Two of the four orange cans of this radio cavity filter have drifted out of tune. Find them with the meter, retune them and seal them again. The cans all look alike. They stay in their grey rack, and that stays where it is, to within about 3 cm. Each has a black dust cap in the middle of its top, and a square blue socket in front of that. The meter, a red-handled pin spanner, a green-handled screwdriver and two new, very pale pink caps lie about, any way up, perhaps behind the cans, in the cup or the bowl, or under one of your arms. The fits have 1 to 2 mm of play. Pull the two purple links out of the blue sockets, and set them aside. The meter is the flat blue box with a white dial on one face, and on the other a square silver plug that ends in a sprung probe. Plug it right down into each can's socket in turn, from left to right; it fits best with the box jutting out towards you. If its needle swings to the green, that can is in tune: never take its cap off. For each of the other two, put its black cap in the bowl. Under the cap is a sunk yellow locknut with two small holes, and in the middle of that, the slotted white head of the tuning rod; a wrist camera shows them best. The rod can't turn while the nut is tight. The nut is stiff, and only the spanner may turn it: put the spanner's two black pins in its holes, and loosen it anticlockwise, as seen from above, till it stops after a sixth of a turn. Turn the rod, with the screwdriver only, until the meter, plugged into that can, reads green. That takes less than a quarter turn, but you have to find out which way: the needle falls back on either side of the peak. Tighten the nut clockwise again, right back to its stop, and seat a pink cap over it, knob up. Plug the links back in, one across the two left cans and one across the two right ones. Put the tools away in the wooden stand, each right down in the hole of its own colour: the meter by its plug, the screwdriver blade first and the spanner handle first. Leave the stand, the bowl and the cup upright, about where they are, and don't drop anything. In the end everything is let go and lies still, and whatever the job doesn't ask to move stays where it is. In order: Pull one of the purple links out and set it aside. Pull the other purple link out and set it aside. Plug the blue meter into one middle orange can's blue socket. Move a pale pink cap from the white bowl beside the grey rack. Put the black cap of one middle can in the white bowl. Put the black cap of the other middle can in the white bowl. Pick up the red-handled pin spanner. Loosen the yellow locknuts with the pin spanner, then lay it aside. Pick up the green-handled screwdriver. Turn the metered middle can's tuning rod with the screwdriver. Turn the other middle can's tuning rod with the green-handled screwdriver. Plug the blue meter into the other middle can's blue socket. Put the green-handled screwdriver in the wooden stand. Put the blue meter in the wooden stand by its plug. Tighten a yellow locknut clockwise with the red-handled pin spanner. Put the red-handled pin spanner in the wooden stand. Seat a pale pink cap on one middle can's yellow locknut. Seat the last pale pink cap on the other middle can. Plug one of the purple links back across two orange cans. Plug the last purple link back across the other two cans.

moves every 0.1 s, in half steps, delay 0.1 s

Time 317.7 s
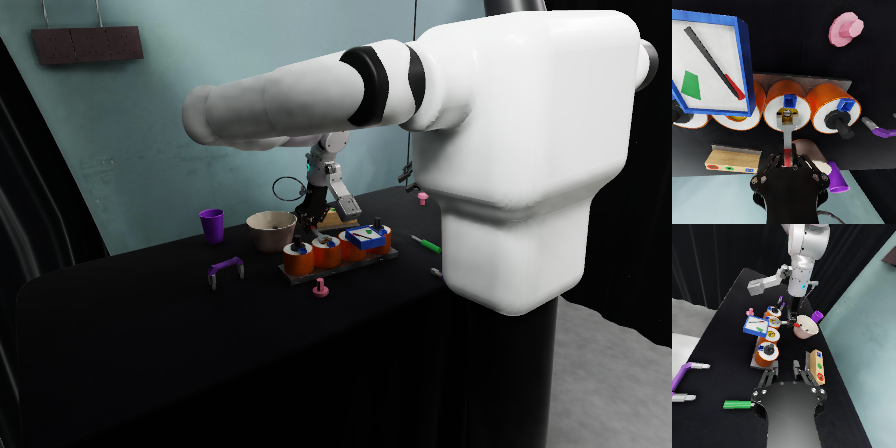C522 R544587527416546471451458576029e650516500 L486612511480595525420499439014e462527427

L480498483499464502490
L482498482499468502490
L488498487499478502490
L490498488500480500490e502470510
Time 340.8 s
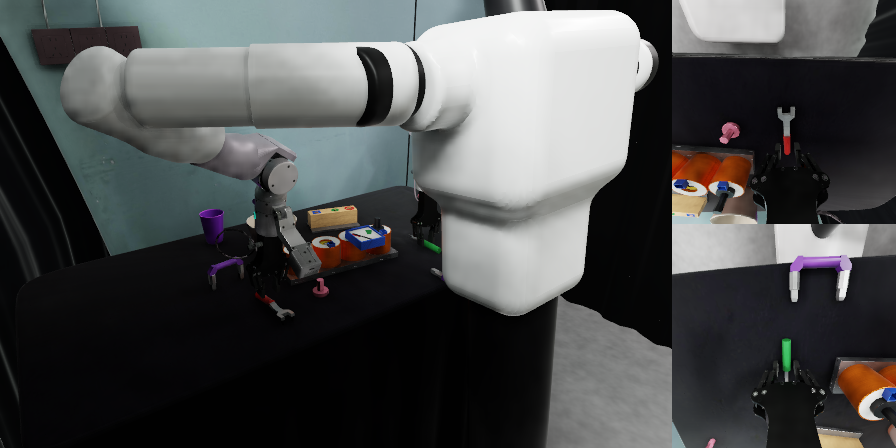C522 R561628525503600497416501446029e623518511 L469620453489598514420500440028e445513382

R501510498
R501504498
hold
R501504498501500498470
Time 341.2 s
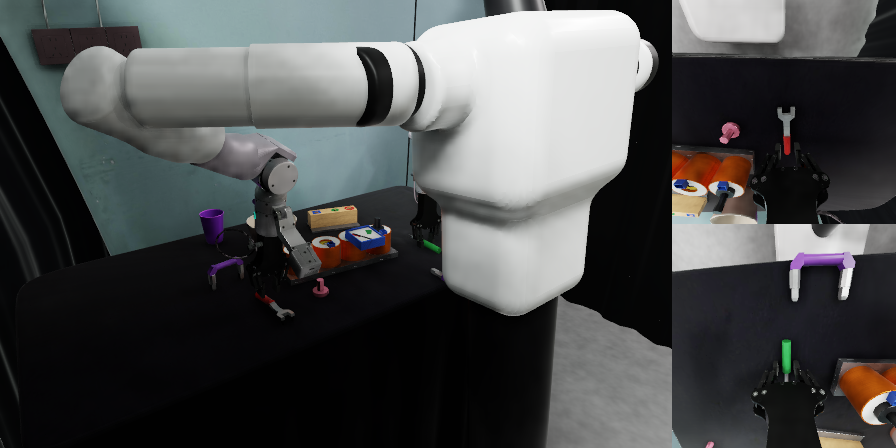C522 R561629525503600497416500446029e623518511 L469620453489598514420500440028e445513382

R501504498500500500470
R503502499500500500483
R502500501500500500486
R502500501500500500486
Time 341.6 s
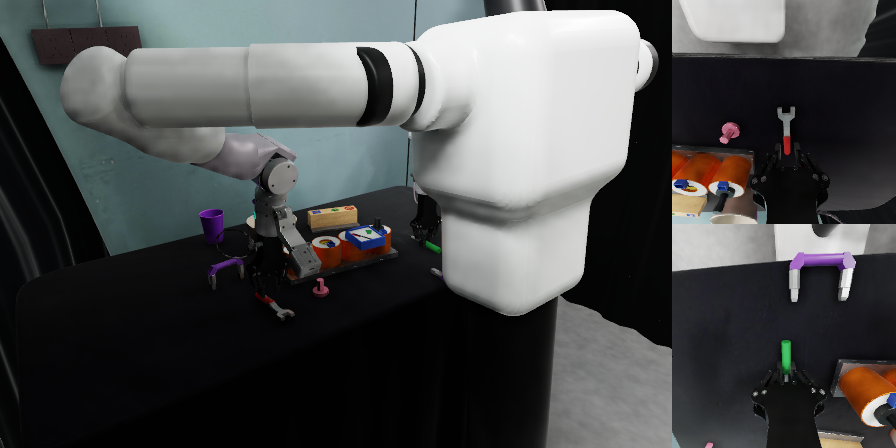C522 R561629525503600497416501446015e623518511 L469620453489598514420500440028e445513383

R502500501500500500486
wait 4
R500486500 L516482517500504500500
R500472500 L534466535501510498500
R495464502 L542458546504512500500
R490450502502504505490 L551446555507514499500
R487438500503510508490 L562434567510516498500
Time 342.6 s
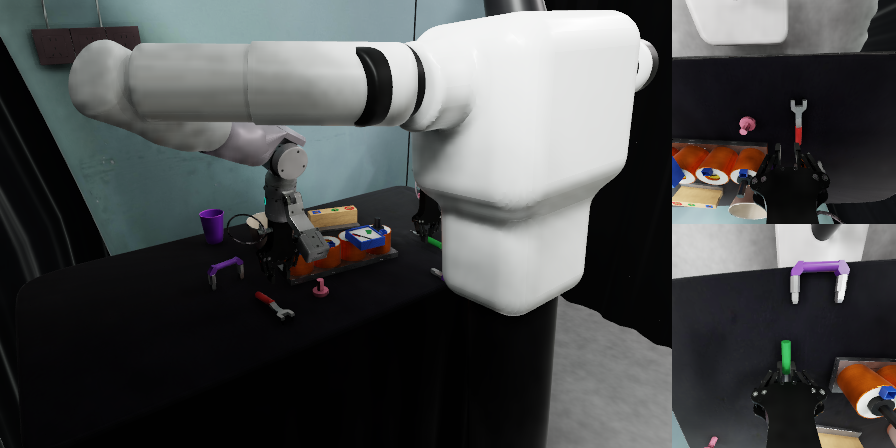C522 R562624524502600497415500447015e626516510 L477612460491598516416502445028e445510388

R481450502504514511490 L555440564513514497500
R479468503503516515490 L547450553513512497500
R482476500503516515490 L542456546513510497500
R487482498504510511490 L528470532510506498500
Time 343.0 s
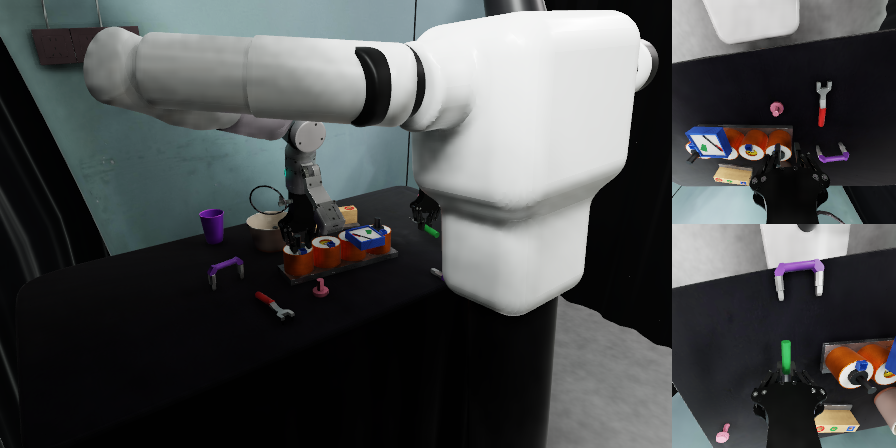C522 R559617524494600499410494457015e631513509 L487601472495597525412507453028e446507394

R484484496503512513490 L531470532512506495500
R480482499502516514490 L541462539517508493500
R480480499503518517490 L544454545520508492500
R486486497501512512490 L527472527512506495500
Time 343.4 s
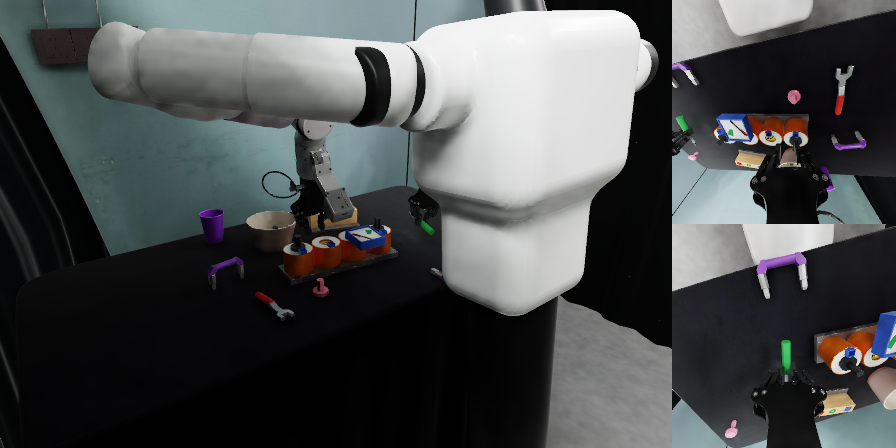C522 R556614524486599502407488465015e635513508 L493595478499594533411514458028e446506395

R487488495501512512490 L528472530517504493500
R479484498501518516490 L538464540523506489500
R480484495501518516490 L537464537523506489500
R480482495500520518490 L536464536523506489500
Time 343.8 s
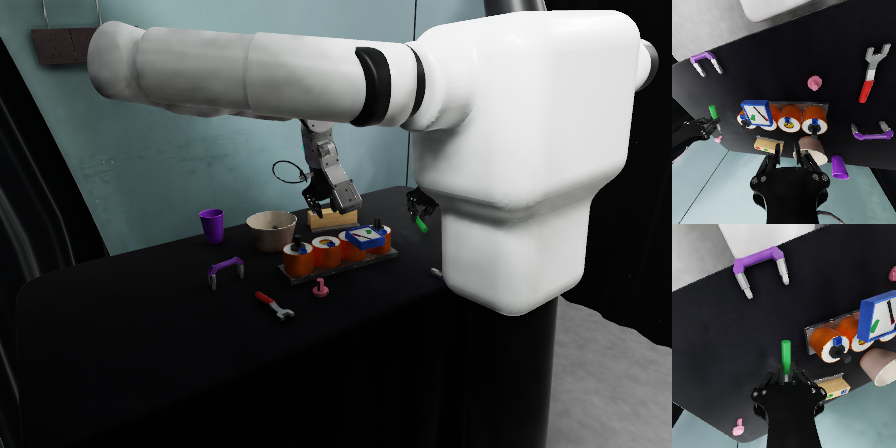C522 R553612524477597505405479475015e640513506 L499588485506589546410525464028e446506395

R477480493500522522490 L541460539527506487500
R482484495500516518490 L532470530521504490500e498520490
R482486495498516517490 L531472527522502489500e498524490
R475482496497522523490 L540464536530504486500
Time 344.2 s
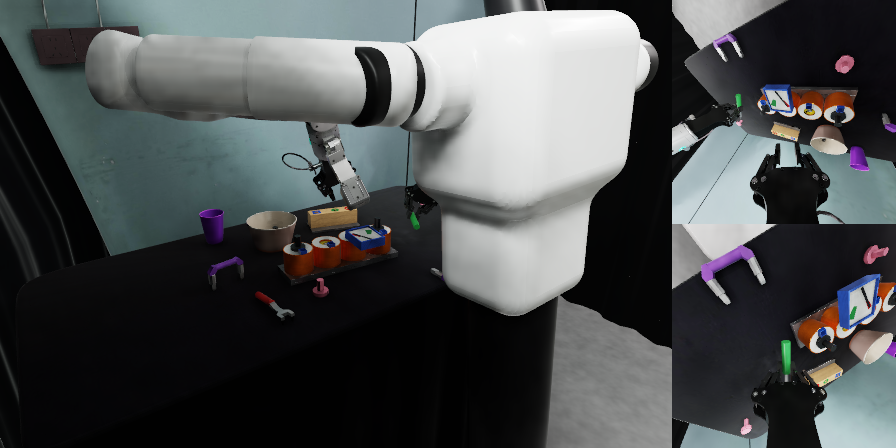C522 R549608523464593510407465490015e645514504 L507579494515577562411538474028e446509393

R484486496498516517490 L528476523521504490500
R485486495496516516490 L528484525517504488500
R475480496496522525490 L535476542525504486500
R474478494494524529490 L527498543516500490500
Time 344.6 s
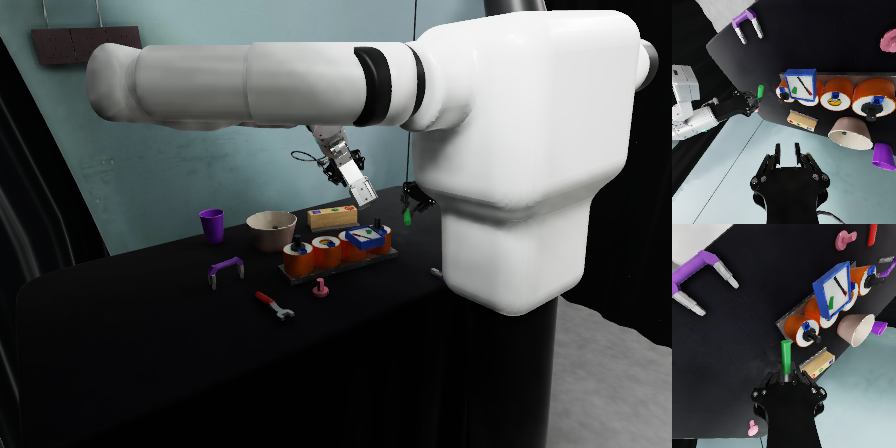C522 R544605523451586515413450504015e649515501 L514573501523563574415550485028e446512394

R475480492493524528490 L518522536
R474480494493524528490 L510518521
R474482494493524528490 L504508506
R476484494492522529490
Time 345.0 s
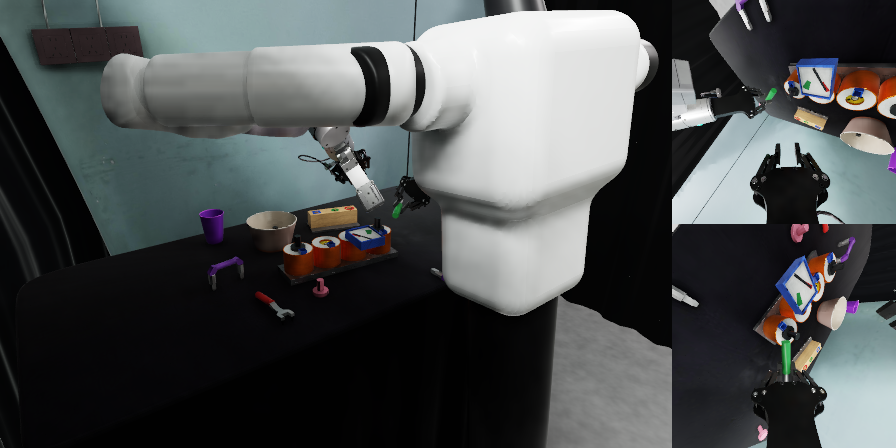C522 R539601522438575521428434522015e653517499 L516575505524561575415551486028e446515398

R477484493492520529490e515520488
R479484494490520529490
R477484493487520529490
R476484494489520530490
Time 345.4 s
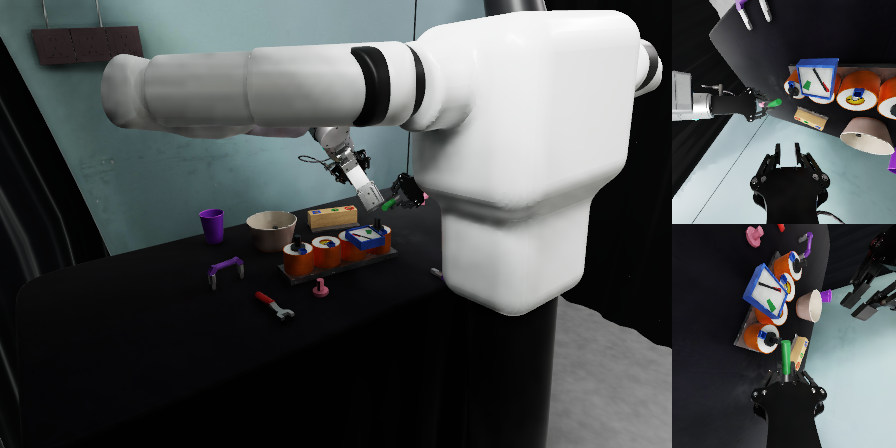C522 R534597521426562526448422536015e655521497 L516575505524561575416551485028e446515398

R476484494489520530490
R476486490487518529490
R473486491486516531490
R473488491488514532490
